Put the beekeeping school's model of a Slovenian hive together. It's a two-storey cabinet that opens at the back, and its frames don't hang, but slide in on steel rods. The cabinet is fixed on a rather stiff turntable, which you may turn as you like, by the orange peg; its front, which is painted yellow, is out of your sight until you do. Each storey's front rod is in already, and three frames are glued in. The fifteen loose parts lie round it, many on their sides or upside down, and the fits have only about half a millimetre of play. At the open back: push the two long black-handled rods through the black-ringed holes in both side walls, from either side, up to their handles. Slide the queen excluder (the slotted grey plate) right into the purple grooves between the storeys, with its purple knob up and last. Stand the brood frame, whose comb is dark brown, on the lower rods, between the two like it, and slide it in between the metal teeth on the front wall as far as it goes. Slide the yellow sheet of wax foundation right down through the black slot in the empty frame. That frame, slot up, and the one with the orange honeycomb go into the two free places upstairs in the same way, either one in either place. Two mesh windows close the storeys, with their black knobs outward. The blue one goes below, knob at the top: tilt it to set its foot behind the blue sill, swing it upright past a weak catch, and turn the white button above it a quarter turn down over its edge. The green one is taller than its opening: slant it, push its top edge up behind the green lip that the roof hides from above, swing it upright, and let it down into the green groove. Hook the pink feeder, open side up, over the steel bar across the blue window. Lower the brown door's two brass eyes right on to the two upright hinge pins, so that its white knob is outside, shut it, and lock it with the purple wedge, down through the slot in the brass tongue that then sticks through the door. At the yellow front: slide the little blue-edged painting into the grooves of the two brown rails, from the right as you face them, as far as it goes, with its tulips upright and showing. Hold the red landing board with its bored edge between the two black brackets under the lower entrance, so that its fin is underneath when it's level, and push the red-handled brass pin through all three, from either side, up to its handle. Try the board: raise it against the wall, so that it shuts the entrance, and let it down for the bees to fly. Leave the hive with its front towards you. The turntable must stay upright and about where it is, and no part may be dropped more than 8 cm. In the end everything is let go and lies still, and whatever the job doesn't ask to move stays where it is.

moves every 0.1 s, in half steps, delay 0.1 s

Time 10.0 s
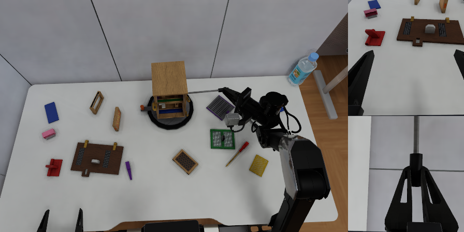C565 R540681363430515570496402517014 L411693262494515599600504506097

hold
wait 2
R494504498498502502490
R490508493
R490506493
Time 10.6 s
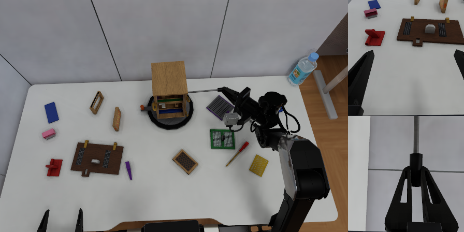C565 R539681363431515570497402517014 L411693262494515599600504506097

R488506495
R488502497
R486502497
R486502499
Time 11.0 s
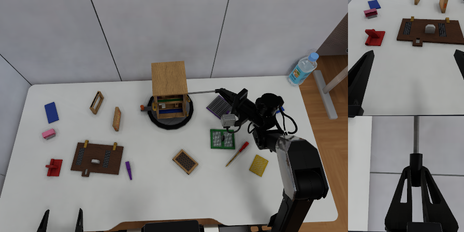C565 R537681363431515571497402517014 L411693262494515599600504506097

R484502499
R484504497
R484506497
R484506497
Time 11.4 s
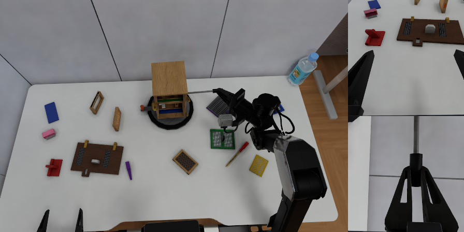C565 R535681363431515571497402517014 L411693262494515599600504506097

R484506497
R484504497
R484502499
R484504499
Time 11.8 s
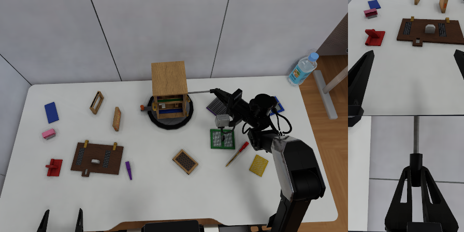C565 R532681362431515571497402517014 L411693262494515599600504506097

R484502499
R484500499
R486502499
R486502499
